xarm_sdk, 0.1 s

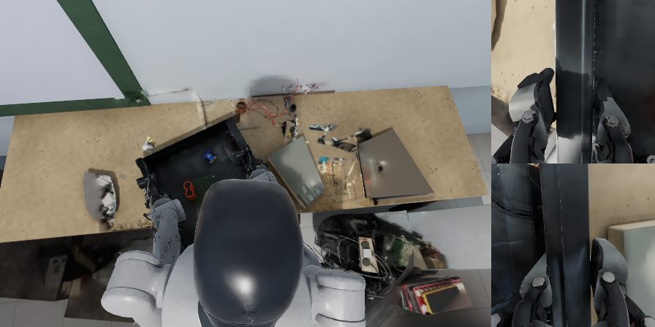R 465 -33 93, 59 10 -80, 48 -84 25, 34. L 297 369 95, 40 47 -79, 54 -82 -21, 38. Camera 66 -2 1252, 33 1 -94, 7 -100 1
right.set_servo_cartesian([465.2, -33.2, 92.7, 162.8, -33.0, 39.3])
right.set_gripper_position(238)
left.set_servo_cartesian([297.2, 368.7, 94.8, -164.9, -35.4, 24.4])
left.set_gripper_position(266)

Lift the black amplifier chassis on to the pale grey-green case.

right.set_servo_cartesian([469.6, -33.0, 104.5, 162.5, -34.0, 39.4])
right.set_gripper_position(166)
left.set_servo_cartesian([299.6, 373.8, 105.3, -164.4, -36.3, 24.2])
left.set_gripper_position(193)
